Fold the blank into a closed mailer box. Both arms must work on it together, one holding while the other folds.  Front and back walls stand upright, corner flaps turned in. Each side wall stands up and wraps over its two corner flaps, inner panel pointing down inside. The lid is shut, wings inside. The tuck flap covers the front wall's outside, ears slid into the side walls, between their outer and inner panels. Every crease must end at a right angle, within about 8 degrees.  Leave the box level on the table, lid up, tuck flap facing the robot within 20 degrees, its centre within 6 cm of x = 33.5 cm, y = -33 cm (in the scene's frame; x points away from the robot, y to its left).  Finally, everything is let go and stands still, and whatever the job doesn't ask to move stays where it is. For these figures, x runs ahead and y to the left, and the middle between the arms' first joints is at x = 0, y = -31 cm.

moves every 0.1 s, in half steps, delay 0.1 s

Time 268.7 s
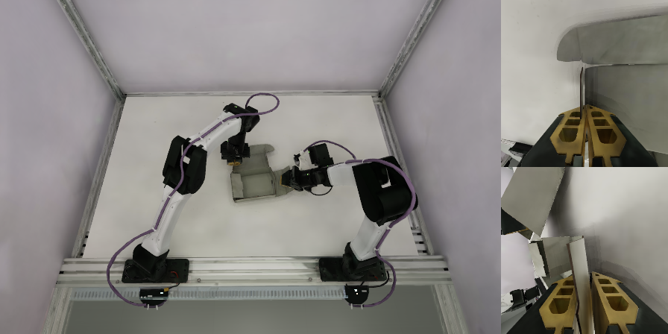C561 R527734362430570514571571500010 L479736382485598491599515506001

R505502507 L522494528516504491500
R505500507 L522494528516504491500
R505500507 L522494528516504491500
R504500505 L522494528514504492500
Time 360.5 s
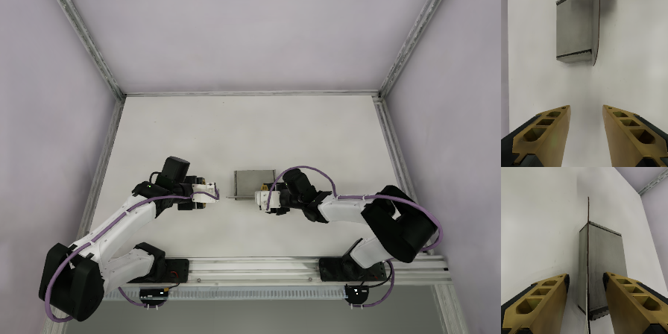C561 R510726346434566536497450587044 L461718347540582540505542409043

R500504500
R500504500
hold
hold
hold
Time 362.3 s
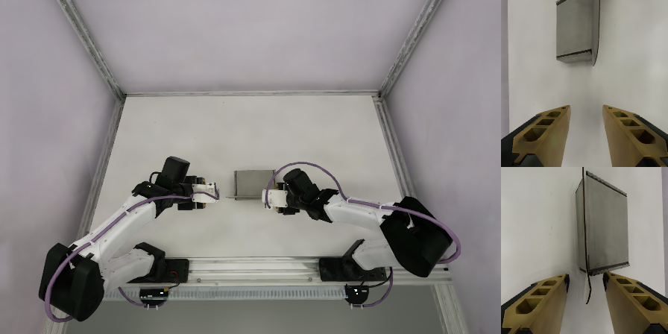C561 R523726347460580544502452588044 L461718347540582540505542409043

R524482506503516490500
R515488505502512495500
R510494504503508497500
R507496501502506499500
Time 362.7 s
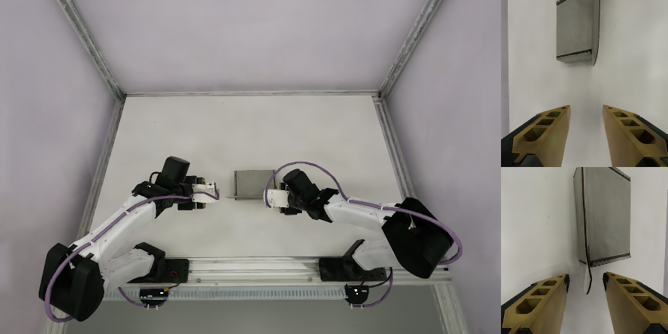C561 R525726347466582546504452588044 L461718347540582540505542409043

R505496502
R504496500
R504496500
R504496500
R504496500
R504496500
R504496500
R502496499
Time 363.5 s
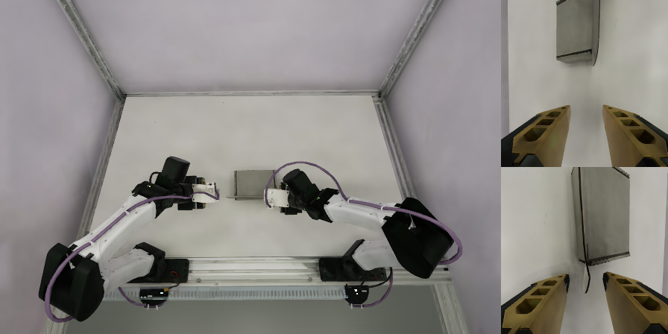C561 R526726347467582547505452587044 L461718347540582540505542409043

hold
hold
hold
hold
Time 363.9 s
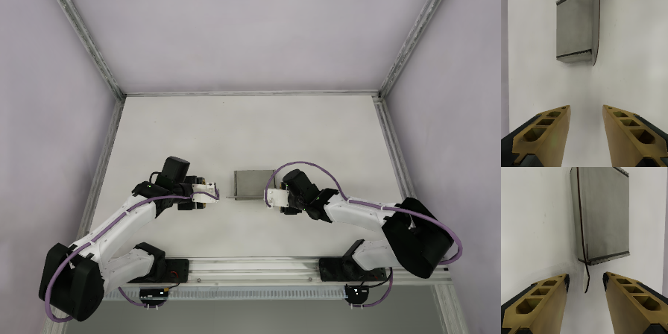C561 R526726347467582547506452587044 L461718347540582540505542409043

hold
R500496500504510509500
R498494501507518517500
R499498498506524519500
R496498501504528522500
R494494507504532522494
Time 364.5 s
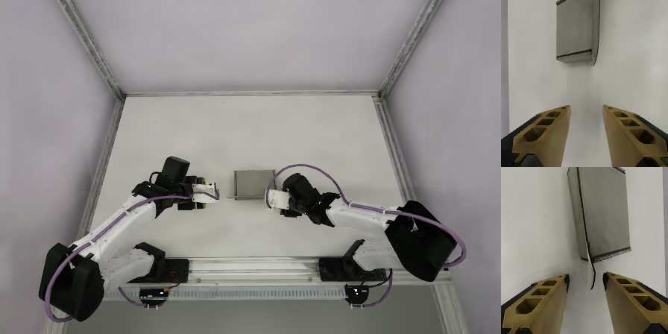C561 R526727345467580550514452587044 L461718347540582540505542409043

R495492509503532525494
R497492508503534523494
R499494509503534523500
R499496507503534523500
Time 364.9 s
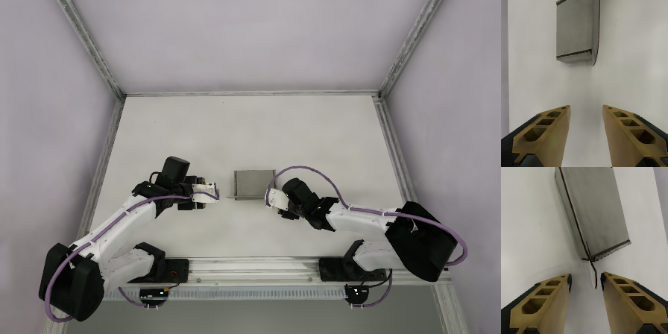C561 R526727344469578554530454584038 L461718347540582540505542409043

R499498507503534523500
R500506504501534519495
R502510506500534517500
R504516505500534515495
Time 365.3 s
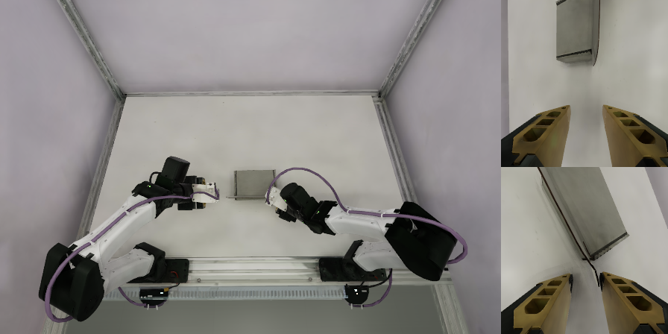C561 R526728343471576558545458579034 L461718347540582540505542409043

R508522503499536513500
R504516505500536515500
R499504507503536518500
R496498510504536522500
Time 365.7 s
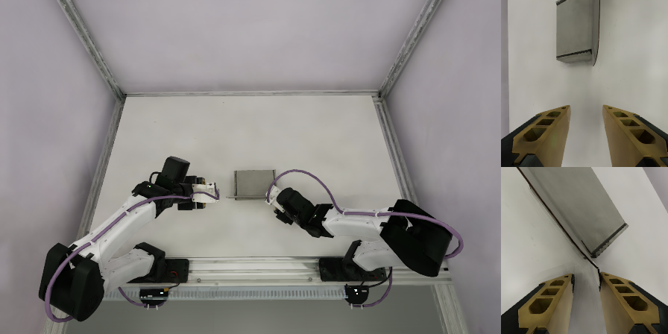C561 R525729342475575561559462571031 L461718347540582540505542409043

R494496511506536521500
R493494514504536522494
R491492514504536522494
R498498512502536516494
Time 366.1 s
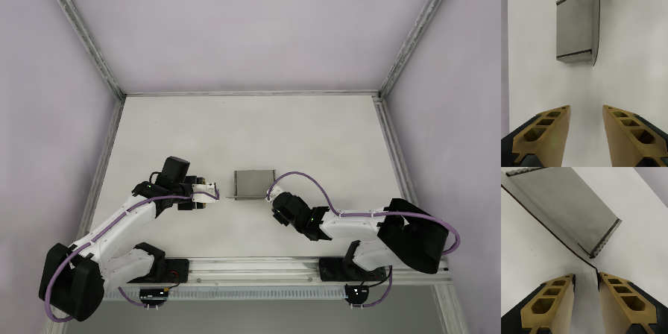C561 R524729342478573565572468561027 L461718347540582540505542409043

R503504507502534510500
R509506505500528504500
R509506505500528504500
R507504506501530508500
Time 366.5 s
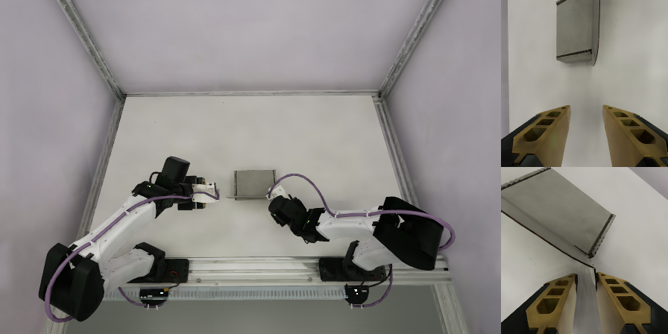C561 R524729341482572567582474551023 L461718347540582540505542409043

R502504506502532510500
R502502506503534512500
R503500507503536512495
R503500507503536512495
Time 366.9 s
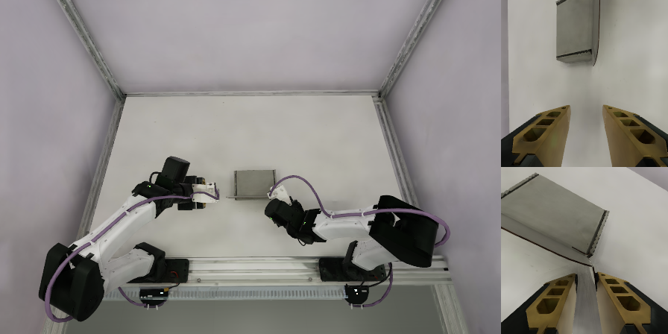C561 R523729341485570569590480539022 L461718347540582540505542409043

R503502507503536512495
R507504506503536512500
R507504506503538512500
R509504505502538510500
